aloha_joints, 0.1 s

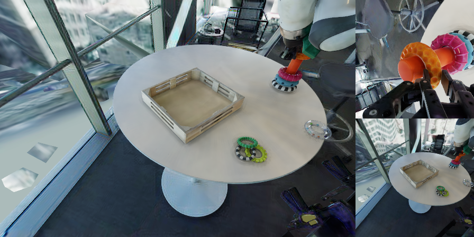R joints -2 25 -3 -111 -60 130 33, 633 -195 171, 11 -70 -71, -6 71 -70, 24. Camera 290 524 479, 60 -34 -73, -48 -88 1
[-0.042, 0.428, -0.059, -1.940, -1.044, 2.273, 0.569, 0.27]

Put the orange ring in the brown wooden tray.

[-0.046, 0.318, -0.037, -1.939, -0.947, 2.181, 0.423, 0.09]
